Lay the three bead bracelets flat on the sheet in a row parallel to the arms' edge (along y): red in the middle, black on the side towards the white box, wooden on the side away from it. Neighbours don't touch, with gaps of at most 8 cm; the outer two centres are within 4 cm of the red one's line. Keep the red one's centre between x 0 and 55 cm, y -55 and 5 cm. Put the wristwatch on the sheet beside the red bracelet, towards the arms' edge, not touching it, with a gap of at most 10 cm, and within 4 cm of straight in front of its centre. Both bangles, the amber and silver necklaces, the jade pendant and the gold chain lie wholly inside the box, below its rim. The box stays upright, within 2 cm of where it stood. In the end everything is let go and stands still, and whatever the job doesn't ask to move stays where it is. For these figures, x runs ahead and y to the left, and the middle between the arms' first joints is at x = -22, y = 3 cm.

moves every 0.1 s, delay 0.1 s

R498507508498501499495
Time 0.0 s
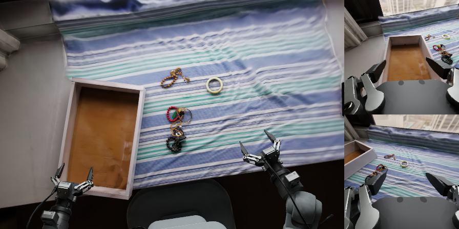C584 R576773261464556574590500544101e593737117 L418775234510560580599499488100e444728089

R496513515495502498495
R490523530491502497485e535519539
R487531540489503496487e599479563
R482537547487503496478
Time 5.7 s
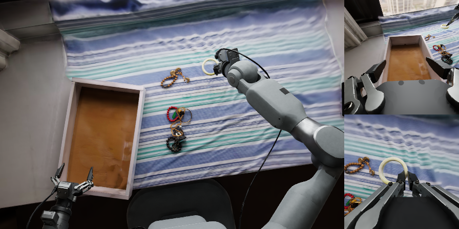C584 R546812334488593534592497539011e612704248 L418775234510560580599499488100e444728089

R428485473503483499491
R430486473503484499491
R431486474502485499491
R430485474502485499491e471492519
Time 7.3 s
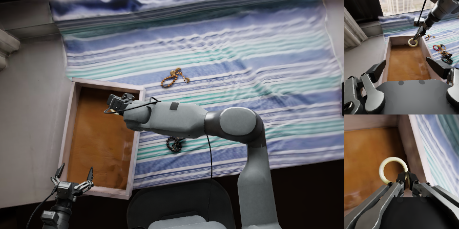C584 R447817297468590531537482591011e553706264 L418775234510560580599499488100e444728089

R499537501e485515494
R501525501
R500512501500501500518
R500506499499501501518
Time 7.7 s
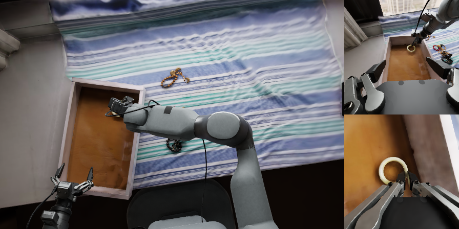C584 R447827297469590531538482591012e548712262 L418775234510560580599499488100e444728089

R499502499500500501515
R500501499500500500505
hold
R500501498
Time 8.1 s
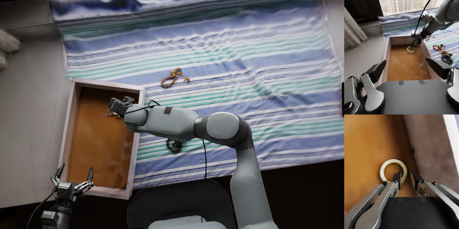C584 R447828297469590531539482590027e549711262 L418775234510560580599499488100e444728089

R500501499
hold
R501490499
R502479499
R507459501
R512446500
R528444497499502501500
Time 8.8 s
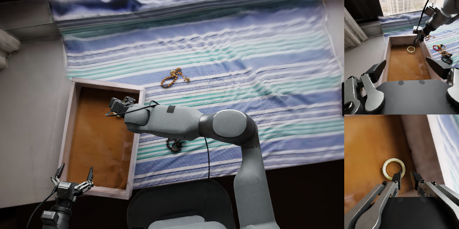C584 R451815297470590531539482590027e556705264 L418775234510560580599499488100e444728089

R540449493497505502500e547460507
R556469491496509501500e553468502
R562485490496510501500
R567503486494511501500
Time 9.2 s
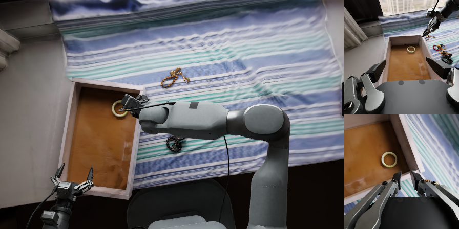C584 R472802294471591529550488586027e575694264 L418775234510560580599499488100e444728089

R567509487494511501500
R566515486494510500500e548491485
R566520486495509500500e544491483
R565521488496509500500
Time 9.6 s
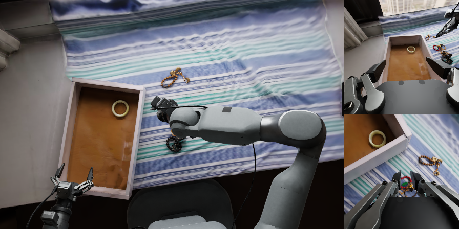C584 R498808289475593526562495578027e596693259 L418775234510560580599499488100e444728089

R565524489495509500500
R556524488495508501500
R551523490496507500500
R535516492497505500500
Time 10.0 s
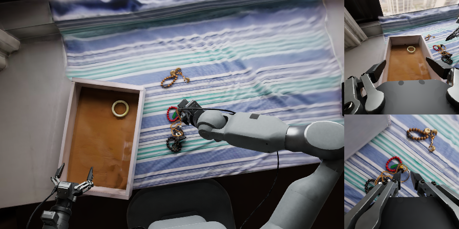C584 R522816286477594524571499570027e610692251 L418775234510560580599499488100e444728089

R523510495498504500500
R509504498
R503502499
hold
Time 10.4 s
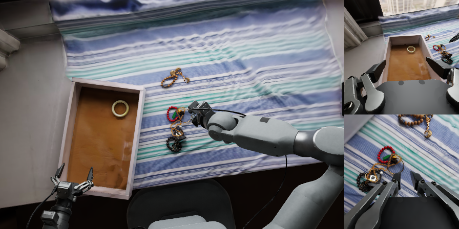C584 R527819285478595523573501568027e614693248 L418775234510560580599499488100e444728089

hold
R497510502
R495520503
R494529505500499500500
R495533507
